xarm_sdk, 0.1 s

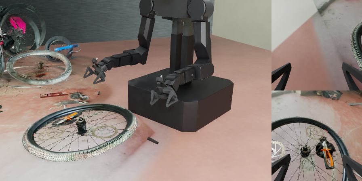R 613 -280 353, 85 -11 -51, -3 -99 17, 99. L 607 290 343, 83 12 -55, 3 -98 -18, 99. Base. Camera 1731 1175 938, -69 -64 -34, -68 73 0
right.set_servo_cartesian([612.5, -279.7, 352.9, 161.8, -57.3, 13.9])
right.set_gripper_position(843)
left.set_servo_cartesian([606.5, 290.2, 343.1, -162.3, -54.7, -13.0])
left.set_gripper_position(841)
base.move(0.0, 0.0, 0.0)

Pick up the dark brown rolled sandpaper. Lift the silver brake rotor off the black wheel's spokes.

right.set_servo_cartesian([612.6, -279.7, 353.1, 161.8, -57.4, 13.9])
base.move(9.0, -5.2, 0.5)
